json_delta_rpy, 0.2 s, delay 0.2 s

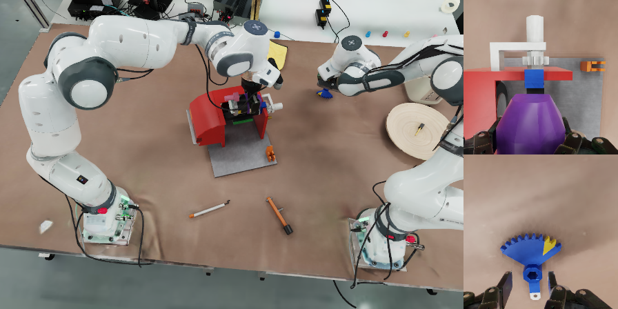R 656 -372 44, 26 -8 -96, 26 97 -1, 43. L 377 5 220, -1 -1 -100, -95 -33 1, 66. Camera -283 28 1110, 44 3 -90, 9 -100 1

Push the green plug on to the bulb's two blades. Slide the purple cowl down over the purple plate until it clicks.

{"right": {"position": {"x": 1.2, "y": -0.5, "z": -6.0}, "rotation": {"roll": 0.1, "pitch": 0.2, "yaw": 0.1}, "grip": 0.52}, "left": {"position": {"x": 0.3, "y": -0.3, "z": 1.5}, "rotation": {"roll": 0.1, "pitch": 0.3, "yaw": 0.0}, "grip": 0.30}}
